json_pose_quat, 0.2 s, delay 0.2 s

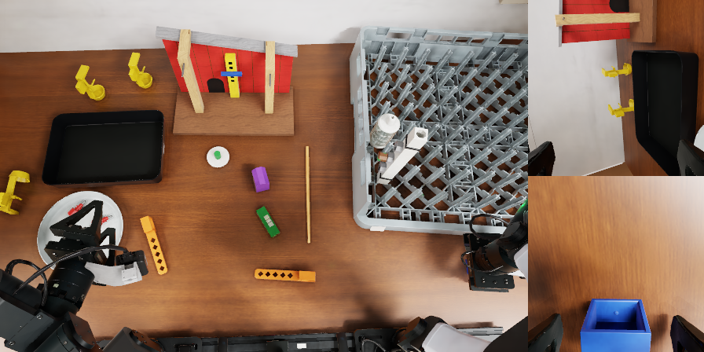R 151 -423 20, 0 -17 -99, -99 10 -1, 66. L 226 292 211, 92 -16 -36, -36 6 -93, 75. Camera 70 27 792, 36 -1 -93, -4 -100 0
{"right": {"position": [0.151, -0.423, 0.020], "rotation": [0.059, 0.666, -0.741, 0.063], "gripper": 0.066}, "left": {"position": [0.226, 0.292, 0.211], "rotation": [0.364, -0.533, 0.631, -0.431], "gripper": 0.075}}

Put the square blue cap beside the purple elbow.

{"right": {"position": [0.150, -0.421, 0.016], "rotation": [0.061, 0.673, -0.734, 0.057], "gripper": 0.065}, "left": {"position": [0.225, 0.292, 0.211], "rotation": [0.364, -0.533, 0.630, -0.431], "gripper": 0.076}}
